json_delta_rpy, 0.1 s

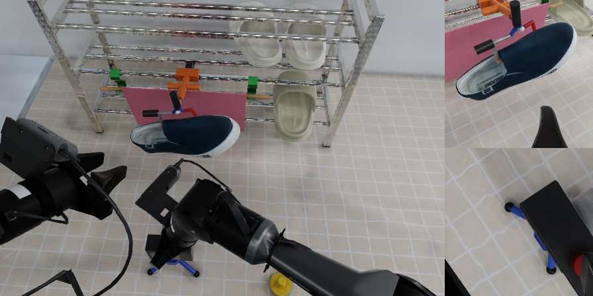R 236 118 144, 15 28 -95, 87 -50 -1, 0. L 273 208 324, 76 -41 -50, -47 -88 1, 40. Camera 10 11 764, 58 5 -81, 8 -100 0

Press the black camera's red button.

{"right": {"position": {"x": 0.0, "y": 0.0, "z": -1.8}}}
